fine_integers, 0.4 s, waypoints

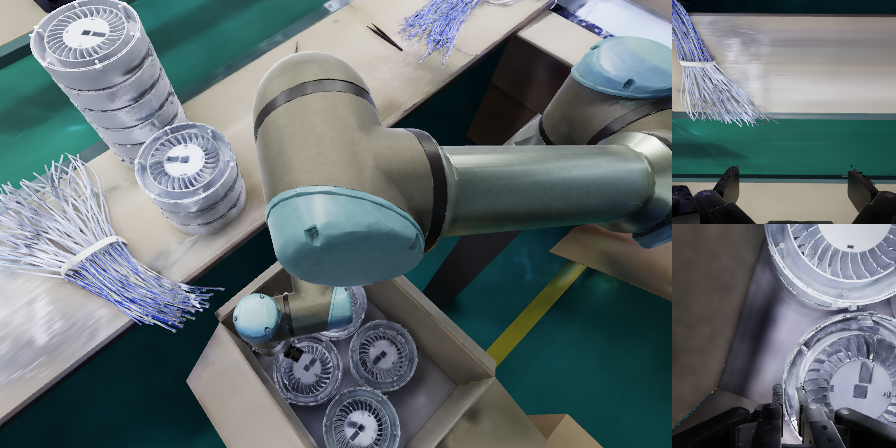R 156 69 -267, 0 0 -100, -95 -31 0, 12. L 373 520 529, 49 0 -87, 0 100 0, 88. Camera -39 80 691, 32 -30 -90, -68 -74 1
15558,6925,-26671,-25440,18430,2,1245,37326,51995,52851,-5,26349,-67,8760

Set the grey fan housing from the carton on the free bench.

15865,7539,-31520,-25451,18438,20,1275,37325,51995,52850,-5,26349,-67,8760
